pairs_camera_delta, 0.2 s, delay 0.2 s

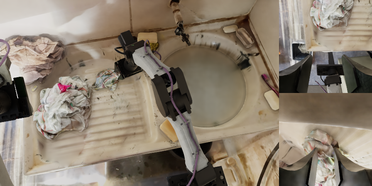R -92 -83 1089, -26 25 93, 44 89 -12, 28. L -332 47 666, -8 -9 99, 98 -17 7, 57. Camera 946, 0 -40 -92

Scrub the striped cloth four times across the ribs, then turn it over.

R: position x=+27 y=+57 z=-14 rotation rx=-5.3 ry=+4.7 rz=-2.5 grip=-10 | L: grip=+1
